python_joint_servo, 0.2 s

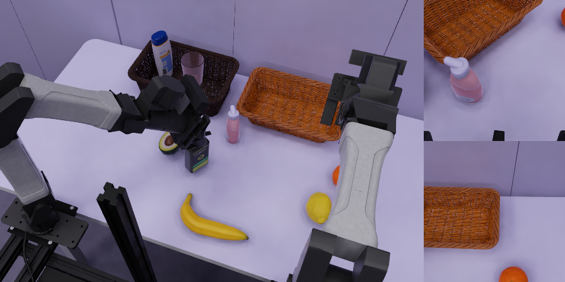R joints 0 72 72 -41 -1 -1, 341 -297 287, 76 2 -65, 3 -100 0, 74. L joints -40 91 49 4 4 3, 308 31 121, 55 -56 -62, -71 -71 0, 31. Camera -271 -223 982, 55 21 -81, 35 -94 -1
right.servo_j([0.005, 1.261, 1.265, -0.711, -0.016, -0.012])
right.gripper.move(0.074)
left.servo_j([-0.700, 1.583, 0.852, 0.065, 0.071, 0.052])
left.gripper.move(0.031)

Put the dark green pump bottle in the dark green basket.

left.servo_j([-0.620, 1.509, 1.074, -0.168, 0.168, 0.116])
left.gripper.move(0.000)
